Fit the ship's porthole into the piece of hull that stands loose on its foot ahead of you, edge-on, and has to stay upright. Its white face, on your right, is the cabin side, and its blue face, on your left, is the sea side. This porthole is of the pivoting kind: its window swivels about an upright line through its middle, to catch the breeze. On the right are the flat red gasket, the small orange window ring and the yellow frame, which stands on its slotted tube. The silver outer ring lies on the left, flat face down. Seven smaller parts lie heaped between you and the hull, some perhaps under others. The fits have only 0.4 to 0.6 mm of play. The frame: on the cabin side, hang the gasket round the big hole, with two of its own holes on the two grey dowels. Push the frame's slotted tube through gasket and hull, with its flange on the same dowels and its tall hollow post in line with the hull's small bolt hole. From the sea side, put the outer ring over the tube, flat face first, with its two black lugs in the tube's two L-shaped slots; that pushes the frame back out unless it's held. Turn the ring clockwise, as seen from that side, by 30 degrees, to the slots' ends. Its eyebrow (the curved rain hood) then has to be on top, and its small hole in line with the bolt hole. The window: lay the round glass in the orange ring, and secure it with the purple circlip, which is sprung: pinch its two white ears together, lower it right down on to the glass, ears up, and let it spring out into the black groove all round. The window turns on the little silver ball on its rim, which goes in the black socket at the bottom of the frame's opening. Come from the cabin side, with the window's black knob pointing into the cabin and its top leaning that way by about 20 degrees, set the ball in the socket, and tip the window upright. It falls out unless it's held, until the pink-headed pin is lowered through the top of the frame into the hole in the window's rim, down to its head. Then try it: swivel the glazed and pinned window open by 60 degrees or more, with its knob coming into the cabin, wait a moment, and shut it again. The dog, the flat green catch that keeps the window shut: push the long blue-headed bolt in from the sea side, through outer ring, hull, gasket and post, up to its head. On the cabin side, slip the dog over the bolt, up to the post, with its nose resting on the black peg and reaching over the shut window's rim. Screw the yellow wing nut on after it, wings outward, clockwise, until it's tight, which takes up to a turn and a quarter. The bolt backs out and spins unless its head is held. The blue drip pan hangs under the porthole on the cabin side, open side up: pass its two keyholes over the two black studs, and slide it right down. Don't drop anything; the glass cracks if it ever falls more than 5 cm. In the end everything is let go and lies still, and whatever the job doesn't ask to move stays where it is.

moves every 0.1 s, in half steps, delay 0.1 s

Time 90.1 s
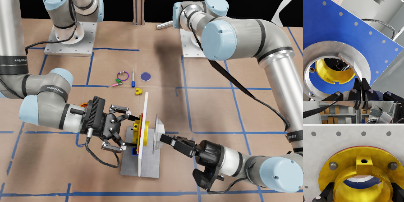C560 R500649305594534493492500400083 L514638298405487529495415447005

hold
hold
hold
hold
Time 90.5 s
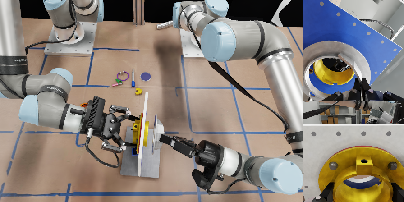C560 R500649305594534493492500400083 L514638298405487529496415448005

L494502502
L488502502
L484504500
L482504500502500498496
L482504500
